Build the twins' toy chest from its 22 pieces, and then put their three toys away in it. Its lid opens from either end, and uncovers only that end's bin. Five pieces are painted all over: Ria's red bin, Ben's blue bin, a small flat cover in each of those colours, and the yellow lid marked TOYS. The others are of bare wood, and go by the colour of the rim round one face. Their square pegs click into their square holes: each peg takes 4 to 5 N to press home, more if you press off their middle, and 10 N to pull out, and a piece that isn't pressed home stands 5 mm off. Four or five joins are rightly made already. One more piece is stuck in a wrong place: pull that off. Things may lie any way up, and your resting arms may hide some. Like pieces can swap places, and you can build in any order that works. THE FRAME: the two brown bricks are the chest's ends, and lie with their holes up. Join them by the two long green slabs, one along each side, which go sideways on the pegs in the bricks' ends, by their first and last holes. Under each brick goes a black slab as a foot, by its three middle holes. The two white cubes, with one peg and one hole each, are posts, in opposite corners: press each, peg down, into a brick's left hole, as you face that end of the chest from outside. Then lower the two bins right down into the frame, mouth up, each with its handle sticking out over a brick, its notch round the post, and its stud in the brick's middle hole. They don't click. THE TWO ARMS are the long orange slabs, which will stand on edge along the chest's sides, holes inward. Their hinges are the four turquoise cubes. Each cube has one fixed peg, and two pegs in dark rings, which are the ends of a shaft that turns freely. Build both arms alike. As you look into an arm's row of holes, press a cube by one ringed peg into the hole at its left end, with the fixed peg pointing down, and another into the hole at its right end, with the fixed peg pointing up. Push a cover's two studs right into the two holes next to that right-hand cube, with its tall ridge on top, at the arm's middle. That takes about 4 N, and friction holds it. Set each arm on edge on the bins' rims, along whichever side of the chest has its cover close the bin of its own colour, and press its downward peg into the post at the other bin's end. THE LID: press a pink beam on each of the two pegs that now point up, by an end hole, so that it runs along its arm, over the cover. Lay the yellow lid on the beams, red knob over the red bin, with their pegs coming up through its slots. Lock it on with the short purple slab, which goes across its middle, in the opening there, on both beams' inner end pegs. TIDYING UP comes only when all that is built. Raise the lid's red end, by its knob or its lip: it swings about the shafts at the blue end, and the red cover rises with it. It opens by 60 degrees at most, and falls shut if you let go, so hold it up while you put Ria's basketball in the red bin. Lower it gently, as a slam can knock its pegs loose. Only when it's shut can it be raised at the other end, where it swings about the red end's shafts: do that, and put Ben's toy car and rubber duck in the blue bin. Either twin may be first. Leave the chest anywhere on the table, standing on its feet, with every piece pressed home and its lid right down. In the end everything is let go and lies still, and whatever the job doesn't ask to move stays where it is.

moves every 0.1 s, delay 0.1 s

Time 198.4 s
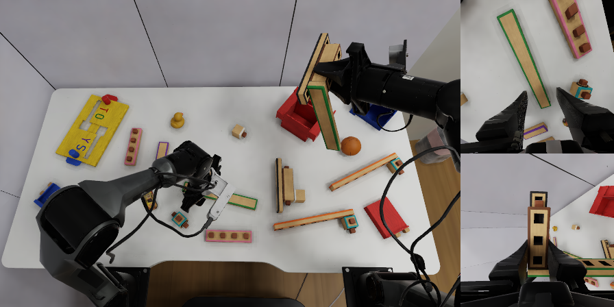C567 R536618341428538558536592486031 L477701308502600500451501413055

L536505491494488489500
L533504491495489490500
L528503492495490492500
L523502493495491493500
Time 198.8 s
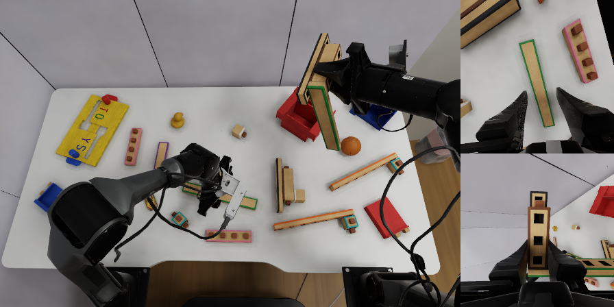C567 R536618341428538558536592486031 L488702306514599497460503408055

L520502494496492495500
L517501495496493496500
L516501495496494496500
L515501495496494496500
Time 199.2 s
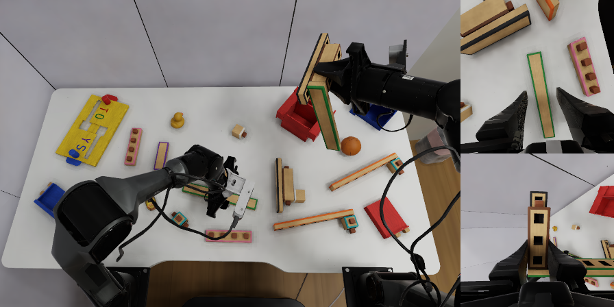C567 R536618341428538558536592486031 L493702306520598497467504406055

L514501494496494496500
L514501494497495497500
L512501495497495497500
L509501496497496498500
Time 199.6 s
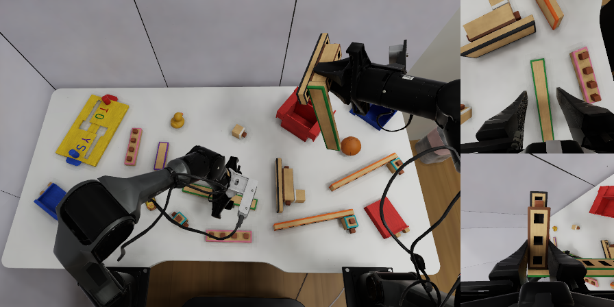C567 R536618341428538558536592486031 L496703305524597496470504405055

L506501496497497499500
L505501496497498500500
L504501496498498500500
L504501496497498500500
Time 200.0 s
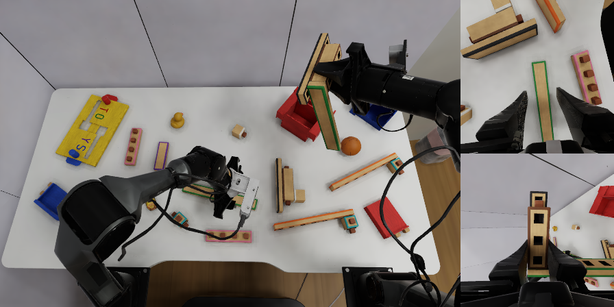C567 R536618341428538558536592486031 L497703306525597496472504404055

L504501495497498500500
L504501496498498500500
L503501495497498500500
L503501495497498500500
L503501495
L503501495
L503501495
L503501496
L502501498
L501500498
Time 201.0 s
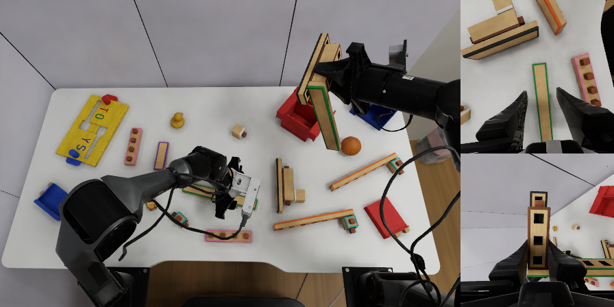C567 R536618341428538558536592486031 L498703305525597496473503404055

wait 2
L501508498
L501515497
L503521497
L503524497
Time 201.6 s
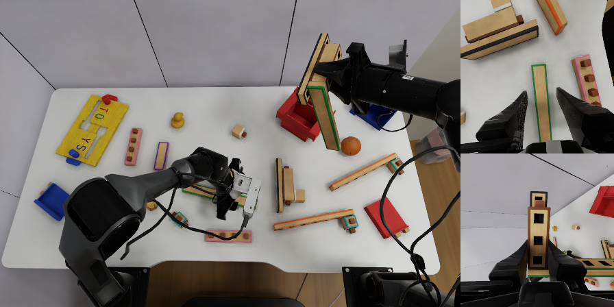C567 R536618341428538558536592486031 L499705305525597495474501403055

L502522497
L502518497
L501513497
L500509497
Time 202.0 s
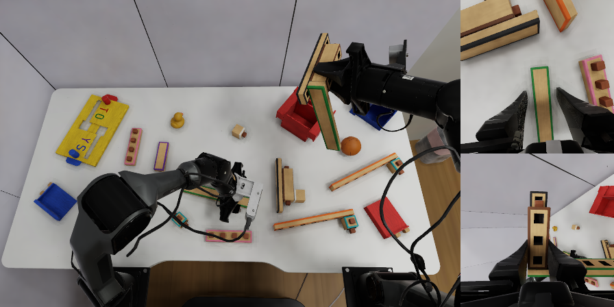C567 R536618341428538558536592486031 L500711304525597495475501403055

L498506497
L497504497
L497503498500501501460
L497503498500501501460
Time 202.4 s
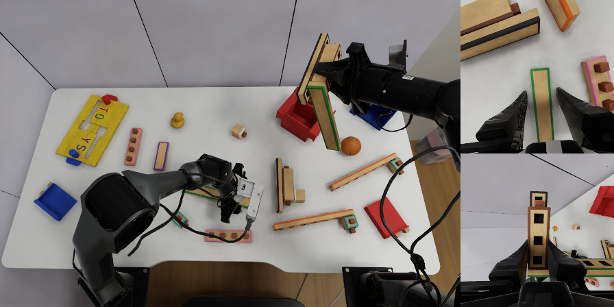C567 R536618341428538558536592486031 L501712304526597495475501403048

L497503498500501501460
L497503498500502501470
L497503498500502501470
L497503498500501501470
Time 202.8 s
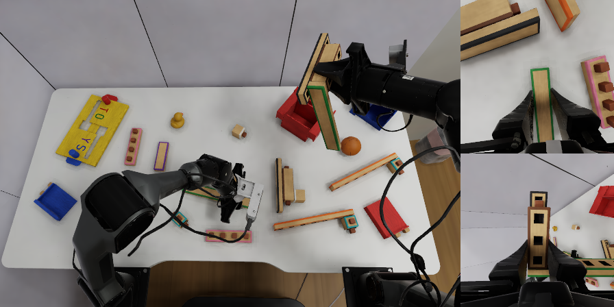C567 R536618341428538558536592486031 L501712304526597495475501403031

R506497493503499496490 L496489499502502501490
R511494487506498491490 L494474502504503501490
R514492477509495485490 L490471510512505500490
R515492472511494482490 L486474517518507500490
R513494469511492480490 L485479520522509499490
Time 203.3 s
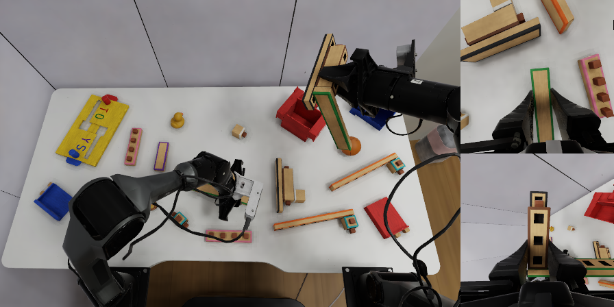C567 R538616337430541558545589493031 L499706306526597501472508404031

R511496468511492480490 L486481521524509498490
R509500468511491480490 L490479520524510497490
R508501468511491480490 L493478519524511496490
R507505469510491480490 L496476516523512495490
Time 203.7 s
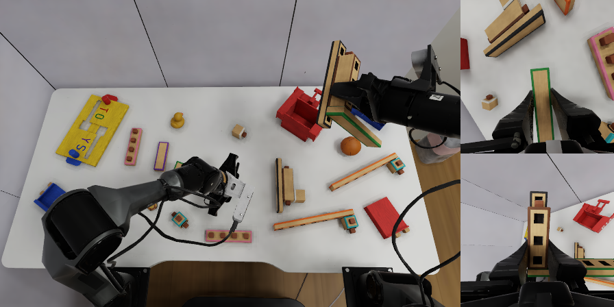C567 R542614326433547557563577511031 L495700312527594521463530412031

R506509470509491480490 L498474513523513494490
R504511472510491480490 L500472509523514494490
R502512473510491481490 L502471506522515493490
R500514474510489481490 L504471501521516493490
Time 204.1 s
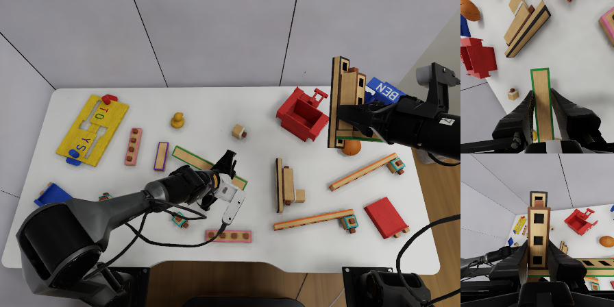C567 R545615316438553557576560527031 L494693316536585538454551428031

R499515474510488482490 L505470498521517492490
R498518475509487482490 L506470493520518492490
R496519475509486482490 L508470489520519492490
R495522475508485483490 L509471483519520491490
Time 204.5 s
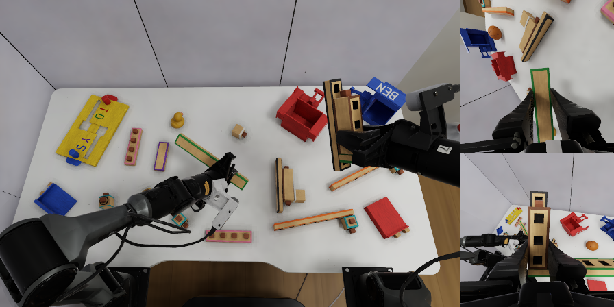C567 R545619308440558555580540545031 L495685315549573547448568448031

R495524475507484484490 L509471479517521491490
R495527476507483484490 L509472473516521490490
R494528476506483485490 L508473470515521490490
R494530476505482485490 L507476465514521490490
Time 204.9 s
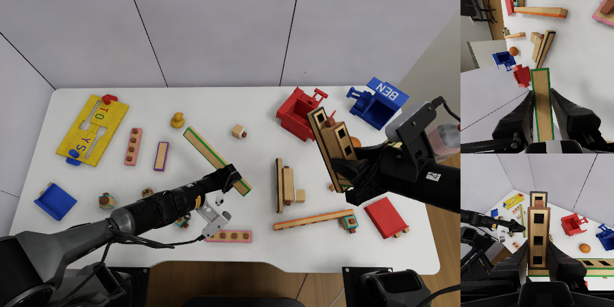C567 R543625299440563549575522563031 L498677309565560547445579473031

R494531477505482486490 L506477462513522491490
R494533479504482486490 L504479457512523491490
R494533481504482487490 L503481454511523491490
R497523489504488491490 L502487465508517494490
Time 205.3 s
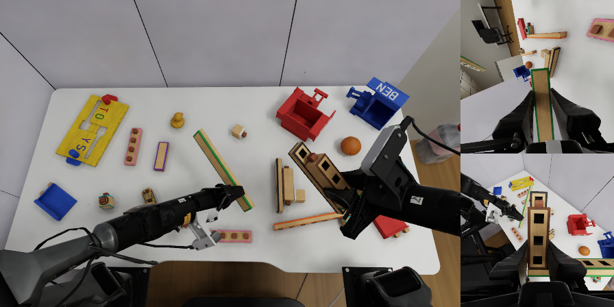C567 R541635290441570539561508579031 L500670297579548537449586497031

R496522493505488492490 L500489465506516494490
R495523493506487493490 L498489461506518494490
R495521495505489494490 L498491464505516494490
R494524494506487493490 L496492461505516494490
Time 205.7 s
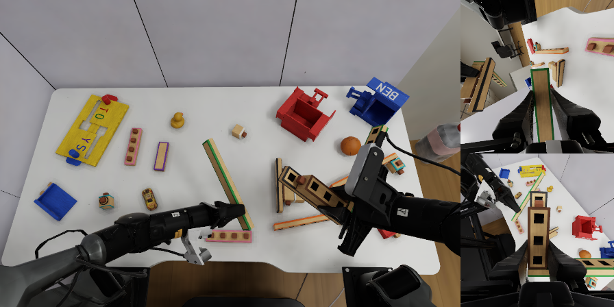C567 R540642285441575532547500588031 L500667285588541525455589511031

R492527494508486493490 L494493458504517494490
R493522497507489494490 L494494466504514495490
R491525497507488494490 L498496470503513496490
R489529496508485493490 L501498474502511496490
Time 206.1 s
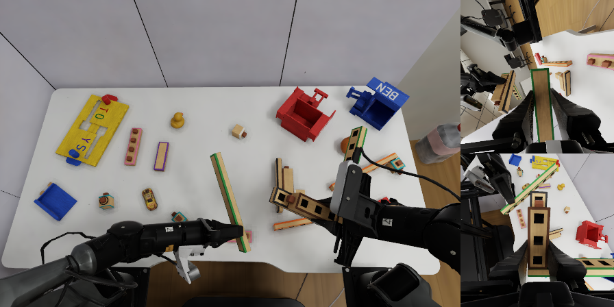C567 R538649282442577526532492594031 L499666275592536513462590521031

R486536494510482493490 L501498481502509497490
R485539493511481493490 L500499487502506498490
R484541493511481493490 L500499493501503499490
R484540493510482494490 L499500494
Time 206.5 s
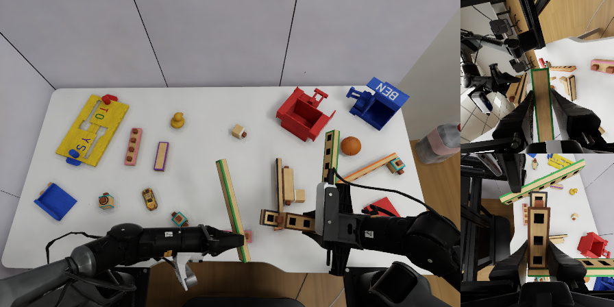C567 R534659279442579521511481598031 L500665270594534507465590525031

R488530496508487495490 L499500495
R490525496507489497490 L499501496
R491522497506491497490 L499501496
R491522497505492497490 L499500496
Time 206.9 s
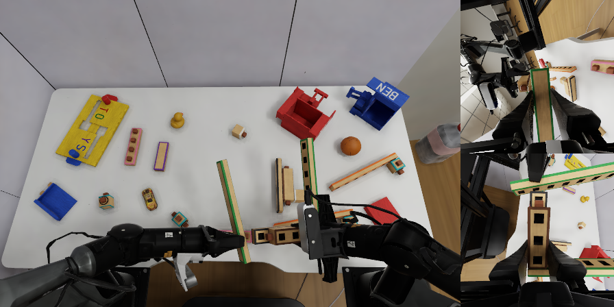C567 R530668276443580518494474596031 L500665270594534507466590526031

R493520498505493498490 L499500496
R495514500504496499490 L499501497
R496512500503497499490 L499501497
R496511500503497499490 L498500497
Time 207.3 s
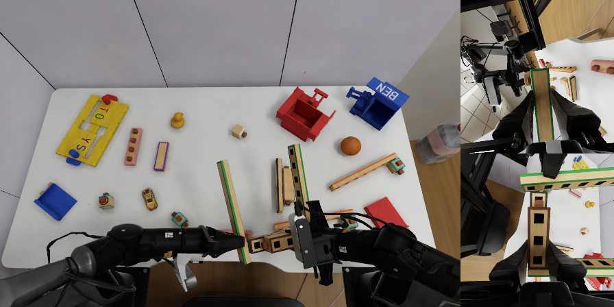C567 R528673274443580516486471595031 L500665270594534506466590526031

R497512500503497499490 L499500497
R497513500503497499490 L499501497
R497512500503497499490 L498501497
R497512499503497499490 L498500497
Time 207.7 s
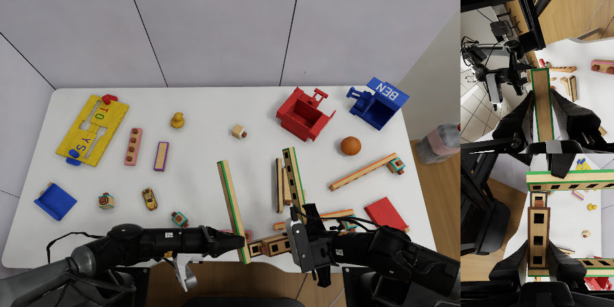C567 R527675273443581515482469593031 L500665270594534506466590526031

R498509500502498499490 L499501497
R499507502 L499500497
R500505503 L499500497
R500505503 L499500497
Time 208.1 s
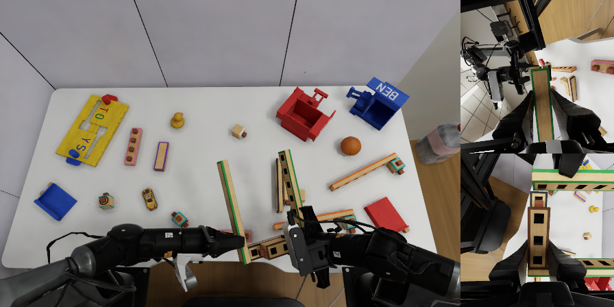C567 R526677272443581515479468592031 L500665270594534506466590526031

R500504503 L499500497
R500504503 L499500497
R500505502 L498500497
R500505502 L499500497
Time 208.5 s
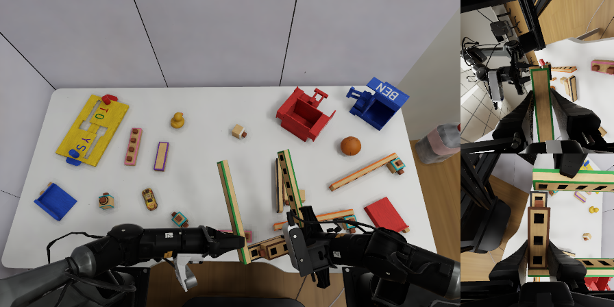C567 R526677272443581515478468592031 L500665270594534506466590526031

R500504503 L499500498
R500504503 L499499498
R500504503 L499499498
R499504502 L500499498
R500504503 L500499499
R500504503 L500499499
R500504503 L500498499
R499504502 L500498499
R500504503
R500504503
R500504503
R500504502
R500504503
R500504503
R500504503
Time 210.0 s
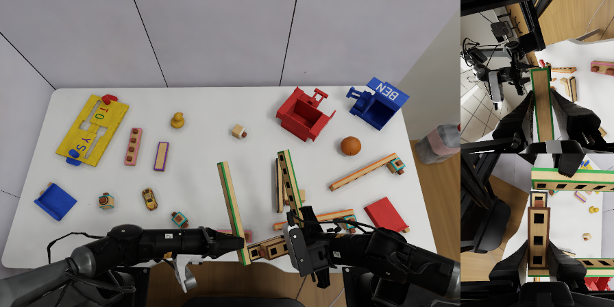C567 R526677272443581515478468592031 L500665269594534506466590526031

R499504503
R500504503
R500504503
R499504503 L502497496499501500490
R499504503 L504493493
R500504503 L504494494
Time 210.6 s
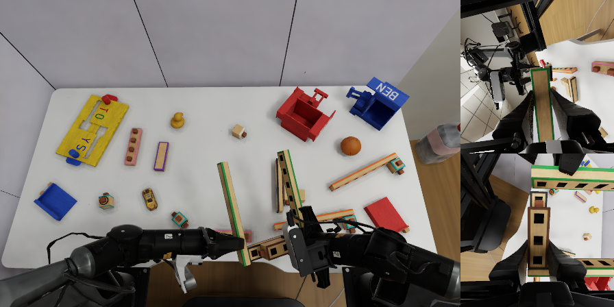C567 R526677272443581515478468592031 L500665268594533505467591526031

R500504503 L503496499
R500504502 L506499504
R500504502 L510499506
R500504503 L509499505
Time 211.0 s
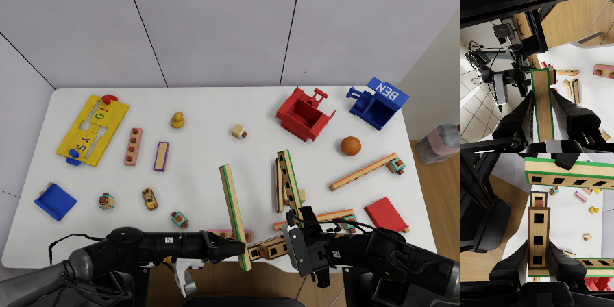C567 R526677272443581515478468592031 L501664266594533503467591526031

R500504503 L509501506
R500504503 L508503506
R500504502 L509505507
R500504502 L509505507
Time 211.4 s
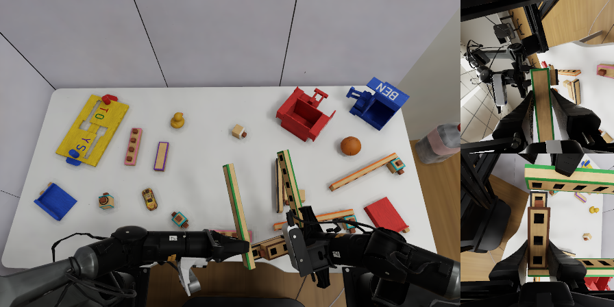C567 R526677272443581515478468592031 L503664267594533504467591526031

R500504503 L509503506
R499503503 L509502505
R499502503 L507501504
R499502503 L506501503
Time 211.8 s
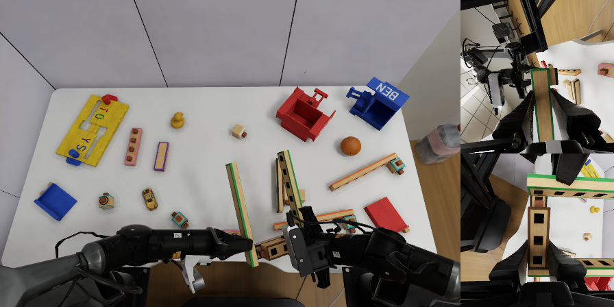C567 R526678272443581514478468592031 L504665268594533504467591526031

R499502503 L504500503
R499502503 L504500503
R499502503 L504500503
R499502503 L504500502
R499502503 L503500502
R499502503 L503500502
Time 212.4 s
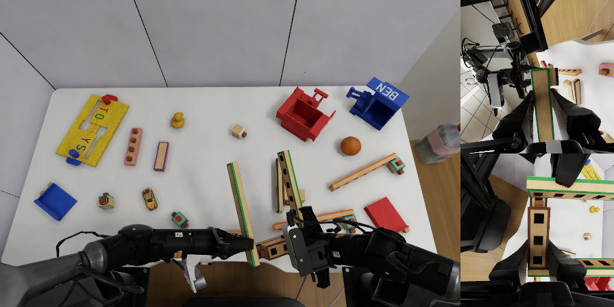C567 R526678273443581515478468592031 L505665269594533504467591526031

R500503502 L503500502
R500502501 L503500502
L503500502
L503500502
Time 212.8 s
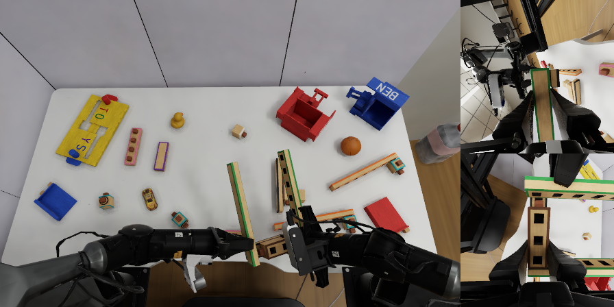C567 R526678273443581515479468592031 L505665269594533504467591526031

L503500502
L503501502
L502501502
L501501502
hold
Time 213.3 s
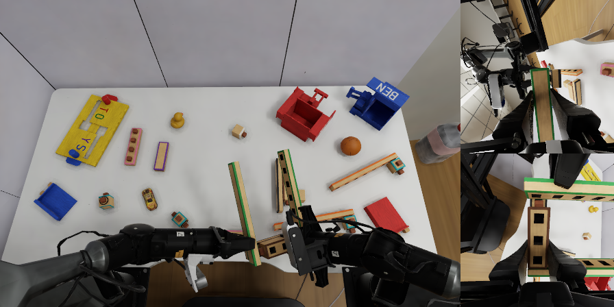C567 R526678273443581516479467592031 L506665269594533504467591526031

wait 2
L497501500
L494500498501501501490
L493501501
L493502504
L494502506
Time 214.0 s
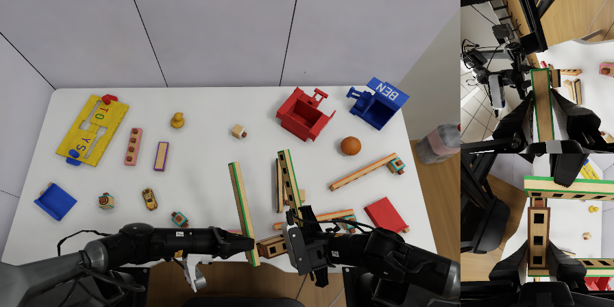C567 R526678273443581516479467592031 L505666269594534504466590527031

L498500500
L500501496
L502502496
L503503499
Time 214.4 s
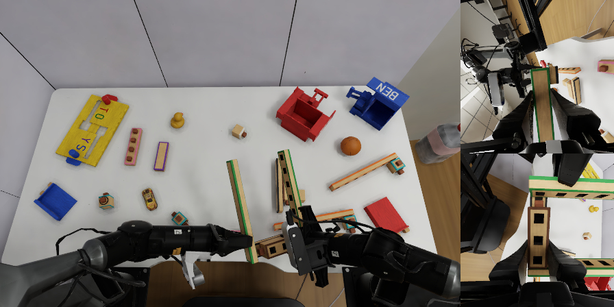C567 R526678273443581516479468592031 L504665270594534504467590527031

L502503500
L501502500
hold
hold
